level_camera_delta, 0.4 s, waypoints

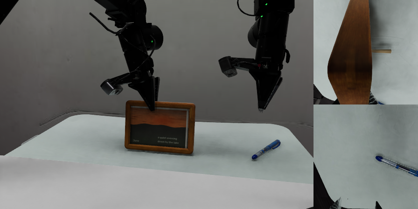R 231 145 590, -14 96 -25, 43 29 86, 35. L -9 167 665, 31 92 -23, 20 18 96, 21. Camera 279, 0 24 97, 100 0 0

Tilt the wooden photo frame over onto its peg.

R502499501501500499501 L496502503485498505487
